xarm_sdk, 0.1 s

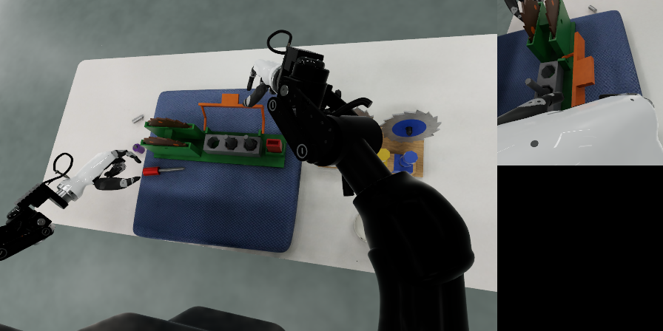R 523 31 167, -17 75 -63, 97 2 -24, 39, tips -36 117 223, -30 171 204, -40 120 159, -60 125 150, -80 130 142. L 348 322 74, 17 -81 -56, 98 19 4, 36, tips 36 119 224, 31 171 208, 41 123 159, 61 128 151, 82 135 145. Camera 228 -136 745, 22 23 -95, 14 -97 -20
right.set_servo_cartesian([523.0, 31.4, 166.7, -159.0, -47.4, 75.5])
right.set_gripper_position(342)
right.move_thumb(-36.3, 117.2, 222.6)
right.move_index(-29.6, 170.7, 204.4)
right.move_middle(-39.5, 119.9, 158.6)
right.move_ring(-60.1, 124.9, 150.0)
right.move_little(-80.2, 129.9, 142.0)
left.set_servo_cartesian([348.3, 321.7, 74.3, 176.2, 56.1, 97.5])
left.set_gripper_position(325)
left.move_thumb(36.1, 119.1, 224.0)
left.move_index(31.1, 171.0, 207.6)
left.move_middle(41.0, 122.8, 159.3)
left.move_ring(61.4, 127.9, 151.2)
left.move_little(81.8, 134.7, 144.8)

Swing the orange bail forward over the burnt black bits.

right.set_servo_cartesian([518.1, 48.7, 146.2, -157.2, -47.7, 73.0])
right.set_gripper_position(338)
right.move_thumb(-36.3, 117.9, 222.4)
left.set_servo_cartesian([348.3, 321.9, 74.2, 176.3, 56.1, 97.6])
left.set_gripper_position(370)
left.move_thumb(36.1, 119.6, 223.8)
left.move_index(31.1, 170.7, 207.6)
